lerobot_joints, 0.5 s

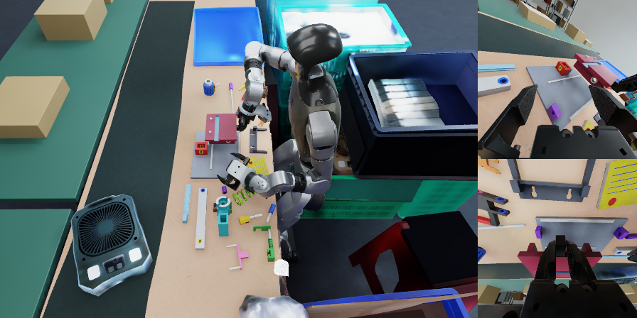R joints -78 -57 75 -41 -27 4 84, 211 -75 94, 25 -1 -97, 4 100 0, 14. L joints -1 11 15 -29 -20 51 -47, 271 87 83, 67 -70 -24, -56 -70 44, 82. Camera 260 737 948, -3 -61 -79, -100 5 0
{"right_j1.pos": -77.6, "right_j2.pos": -56.7, "right_j3.pos": 75.1, "right_j4.pos": -40.8, "right_j5.pos": -27.3, "right_j6.pos": 4.1, "right_j7.pos": 83.8, "right_grip.pos": 17, "left_j1.pos": -0.7, "left_j2.pos": 10.6, "left_j3.pos": 15.4, "left_j4.pos": -28.9, "left_j5.pos": -19.7, "left_j6.pos": 50.6, "left_j7.pos": -47.1, "left_grip.pos": 100}

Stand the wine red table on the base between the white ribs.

{"right_j1.pos": -81.2, "right_j2.pos": -51.9, "right_j3.pos": 85.6, "right_j4.pos": -41.8, "right_j5.pos": -30.7, "right_j6.pos": 13.0, "right_j7.pos": 80.4, "right_grip.pos": 0, "left_j1.pos": -1.1, "left_j2.pos": 10.5, "left_j3.pos": 15.0, "left_j4.pos": -29.0, "left_j5.pos": -19.7, "left_j6.pos": 50.6, "left_j7.pos": -47.1, "left_grip.pos": 100}
